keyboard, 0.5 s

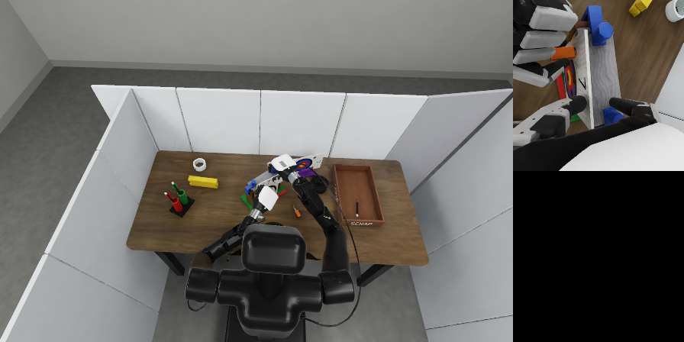R 65 1064 714, -40 90 18, -43 -35 83, 28, tips -5 117 183, -5 164 178, -14 122 115, -33 124 111, -52 127 109. L 23 1111 650, -16 63 76, 75 -42 51, 18, tips 9 124 178, 7 161 174, 17 124 115, 36 124 110, 55 128 108. Camera 1253, -1 82 57, 100 1 0

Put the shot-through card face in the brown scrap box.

R> a3 f24 s6 x1 L> x18
